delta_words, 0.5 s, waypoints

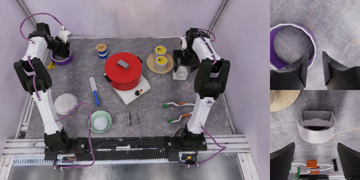R 293 807 565, -2 99 16, 100 2 -2, 87. L -423 822 689, 33 81 48, 80 3 -60, 29. Camera 903, 1 88 47, 100 -1 0

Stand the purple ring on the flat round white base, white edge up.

R open 1 L right 1 down 35 away 5 tipnear 1 ccw 1 open 1
